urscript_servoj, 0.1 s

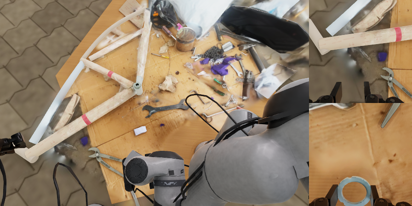R joints 45 -12 36 -170 18 151 -10, 67 -28 64, -5 -12 -99, 95 -30 -1, 47. L joints 5 -52 -1 -153 -1 111 4, 327 327 362, 17 0 -98, 0 -100 0, 33. Camera 57 -29 951, 32 -17 -93, -46 -89 0
servoj([0.7818, -0.2069, 0.6222, -2.9633, 0.3137, 2.6388, -0.1729]) # right
rq_move(121) # right
servoj([0.0832, -0.9115, -0.0106, -2.6708, -0.0200, 1.9299, 0.0633]) # left
rq_move(159) # left

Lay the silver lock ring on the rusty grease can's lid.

servoj([0.7596, -0.4156, 0.4949, -2.9726, 0.3095, 2.4686, -0.3096]) # right
rq_move(234) # right
rq_move(158) # left
